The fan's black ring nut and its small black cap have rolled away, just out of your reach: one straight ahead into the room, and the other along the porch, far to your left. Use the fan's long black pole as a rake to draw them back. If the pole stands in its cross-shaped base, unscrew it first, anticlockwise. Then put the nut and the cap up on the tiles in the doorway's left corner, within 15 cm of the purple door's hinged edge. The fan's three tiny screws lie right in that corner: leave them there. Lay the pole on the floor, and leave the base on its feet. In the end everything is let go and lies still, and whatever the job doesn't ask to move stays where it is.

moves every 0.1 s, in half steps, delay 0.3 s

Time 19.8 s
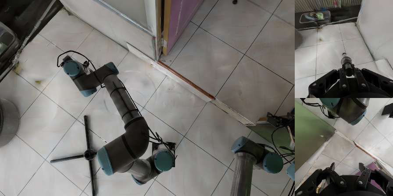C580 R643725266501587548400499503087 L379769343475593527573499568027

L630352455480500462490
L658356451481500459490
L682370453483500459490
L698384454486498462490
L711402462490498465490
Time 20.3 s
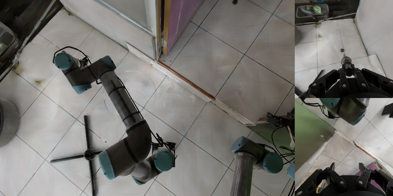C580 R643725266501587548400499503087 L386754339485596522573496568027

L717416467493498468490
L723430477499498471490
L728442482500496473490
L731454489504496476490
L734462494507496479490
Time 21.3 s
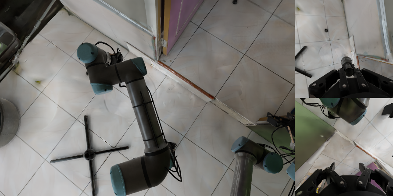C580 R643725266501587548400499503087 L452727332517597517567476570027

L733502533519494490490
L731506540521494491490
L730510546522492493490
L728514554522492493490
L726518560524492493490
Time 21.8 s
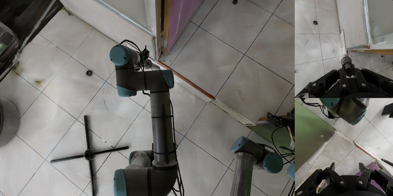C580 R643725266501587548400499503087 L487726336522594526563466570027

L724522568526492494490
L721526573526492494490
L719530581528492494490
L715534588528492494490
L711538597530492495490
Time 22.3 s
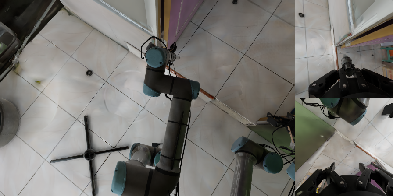C580 R643725266501587548400499503087 L521728344524589538559456568027

L707540605530492495490
L701542615530492493490
L695546622530492493490
L686544635531492491490
L678548643531492491490
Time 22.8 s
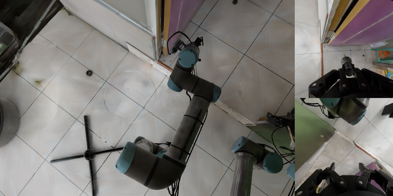C580 R643725266501587548400499503087 L552733359524582552555444563027

L667550655531492491490
L659554663529494488490
L644556674530496487490
L631558683528496486490
L614560694525498483490
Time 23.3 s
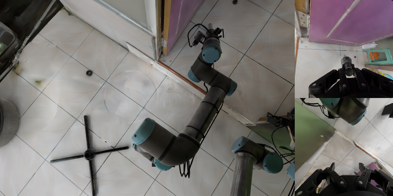C580 R643725266501587548400499503087 L580739379525572565550433555027

L600560701523500483490
L580562708519502480490
L565564713518504477490
L551568707514506477490
L540570703511506478490
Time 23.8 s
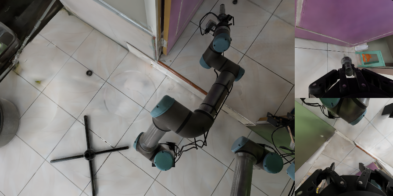C580 R643725266501587548400499503087 L599747407529560575543422546027

L538572676507508479490
L538574651504506482490
L536566609501506488490
L533556576500504492490
L524540545
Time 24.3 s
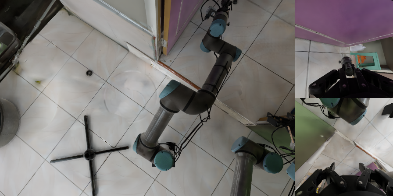C580 R643725266501587548400499503087 L607756436537551578535415539027

L517526525
L509516513
L505510505
L501506502
L502504500
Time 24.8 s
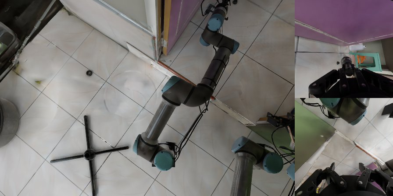C580 R643725266501587548400499503087 L612764449541549577532413538027

hold
hold
hold
hold
hold
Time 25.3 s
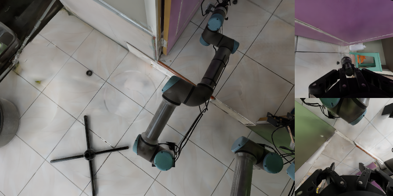C580 R643725266501587548400499503087 L612765450541549577532413538027

hold
L500510500503502505490
L501520502508506510490
L505548505517514525490
L508576510524522537490
L509608513534534555490
L510630517542540567490
L501634513542550582490
L491630510544556593490
L482620506542560600490
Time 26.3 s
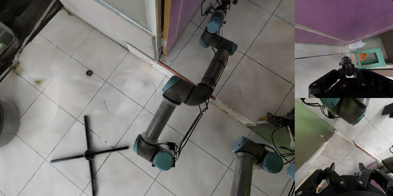C580 R643725266501587548400499503087 L613773451541547578547416526027

L472618504539564606490
L467618502538566608490
L463616501536568609490
L463616501536570607490
L463614499534572607490
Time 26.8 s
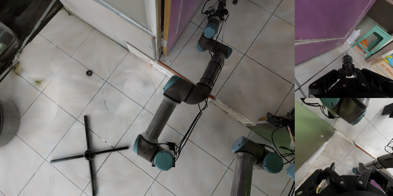C580 R643725266501587548400499503087 L612791452541549577584446491027

L465606500530568598490
L469598499528564589490
L481580493522554571490
L492562490518544556490
L511542480512532538490
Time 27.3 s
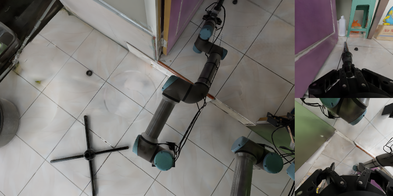C580 R643725266501587548400499503087 L607807453538557573588501453027

L526530469507522524490
L532520469503520513490
L538506470503520507490
L537496474501524504490
L537496476501528502490
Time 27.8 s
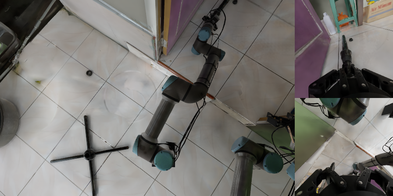C580 R643725266501587548400499503087 L606817451537562570572528437027

L539494474501534502490
L540494470503540503490
L540492468503544503490
L541492465503546503490
L540494460501548502490
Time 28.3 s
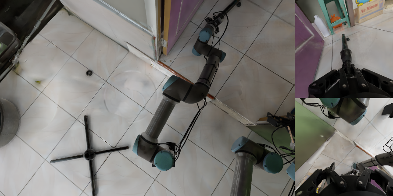C580 R643725266501587548400499503087 L612817446544562565562530428027

L539496456501548502490
L536496453501548502490
L534498451502548500490
L533498446500546500490
L532498444500546500490
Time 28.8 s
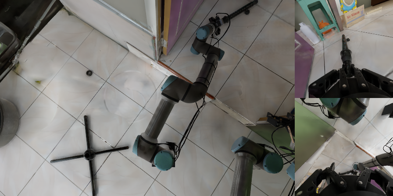C580 R643725266501587548400499503087 L618816441558562553543532416027

L528496441500544500490
L527496439500544500490
L523492436500544500490
L520490433498544500490
L517488430494542499490
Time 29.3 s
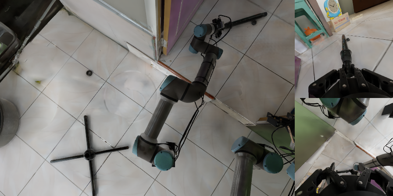C580 R643725266501587548400499503087 L623816434568562539524532408027

L515490428493542496490
L512490423488540497490
L509490420484538496490
L503488417480536497490
L499488416476536496490
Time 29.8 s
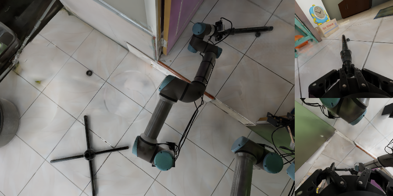C580 R643725266501587548400499503087 L627816422576562520500530405027

L496488413469534499490
L493488410465532500490
L489488409462528503490
L486486410462526505490
L485486425470520505490
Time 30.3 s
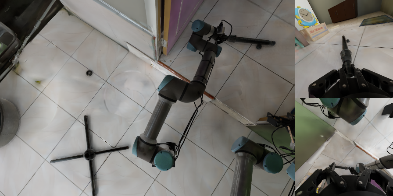C580 R643725266501587548400499503087 L627815410578562498482520404027

L486488437476516505490
L491490459485506503490
L493496476491496502490
L496500489496476501490
L499504496498460501490
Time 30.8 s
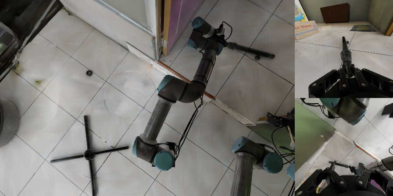C580 R643725266501587548400499503087 L626814398575562478470502405027

L500512500500454500490
L500518500500450498490
L500524500500460498490
L500526500500468498490
L500520500500480498490
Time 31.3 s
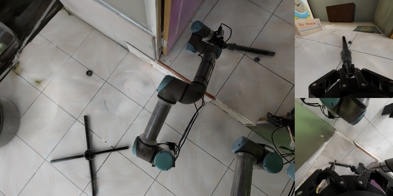C580 R643725266501587548400499503087 L625815396577562486482499402027

L500512500500488500490
L500506500500494500490
hold
hold
hold
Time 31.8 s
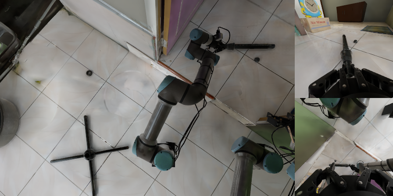C580 R643725266501587548400499503087 L625819396579562498497499400027

hold
hold
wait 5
L500498500500500500536
L500498500500500500536
L500498500500500500536
